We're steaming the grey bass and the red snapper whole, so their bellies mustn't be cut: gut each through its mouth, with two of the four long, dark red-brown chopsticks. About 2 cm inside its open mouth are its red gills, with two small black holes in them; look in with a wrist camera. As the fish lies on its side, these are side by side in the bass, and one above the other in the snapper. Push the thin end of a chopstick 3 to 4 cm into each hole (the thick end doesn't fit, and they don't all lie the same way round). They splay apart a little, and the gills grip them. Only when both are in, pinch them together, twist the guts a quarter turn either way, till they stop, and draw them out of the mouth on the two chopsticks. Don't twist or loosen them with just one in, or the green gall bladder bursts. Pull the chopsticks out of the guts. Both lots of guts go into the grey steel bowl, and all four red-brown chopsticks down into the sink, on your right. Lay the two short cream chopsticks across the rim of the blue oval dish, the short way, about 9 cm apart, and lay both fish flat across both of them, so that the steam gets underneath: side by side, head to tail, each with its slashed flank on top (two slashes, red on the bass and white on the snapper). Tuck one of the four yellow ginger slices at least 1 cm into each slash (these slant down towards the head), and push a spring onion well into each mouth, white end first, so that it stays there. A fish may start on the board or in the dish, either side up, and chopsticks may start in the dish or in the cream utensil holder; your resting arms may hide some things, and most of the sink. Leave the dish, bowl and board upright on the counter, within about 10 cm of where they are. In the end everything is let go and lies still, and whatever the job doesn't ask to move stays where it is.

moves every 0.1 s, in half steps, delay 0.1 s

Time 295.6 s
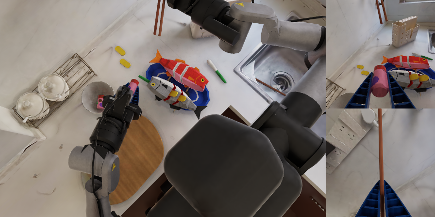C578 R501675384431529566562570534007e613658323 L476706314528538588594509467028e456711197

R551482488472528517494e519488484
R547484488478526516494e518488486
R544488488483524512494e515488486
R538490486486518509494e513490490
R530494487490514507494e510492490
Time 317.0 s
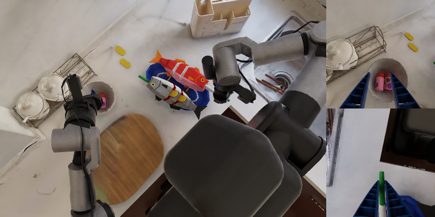C578 R562753317521597487446500416011e608661327 L431730315482571568597500525039e448702208

R482500511
R482500511
R481500508
R484500508
R484500508
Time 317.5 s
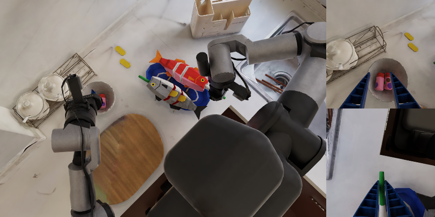C578 R558753319522597487446500416011e605664328 L431730315482571568597500525039e448702208

R487500508
R487500508
R488500506
R489500504
R489500504
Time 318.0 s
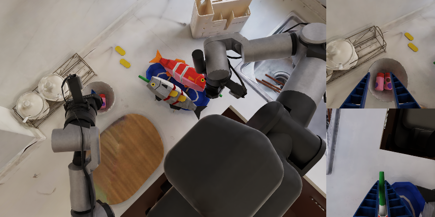C578 R555753321521597487446500416011e603666329 L431730315482571568597500525039e448702208

R492500504
R492500504e490494507
R493500502e491490508
R494498505
R494498505
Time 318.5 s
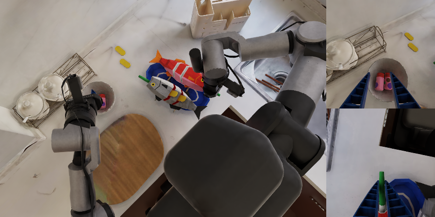C578 R553753322522597487447500415011e601666330 L431730315482571568597500525039e448702208

R494500505
R493500502
R493500502
R493500502
R493500502
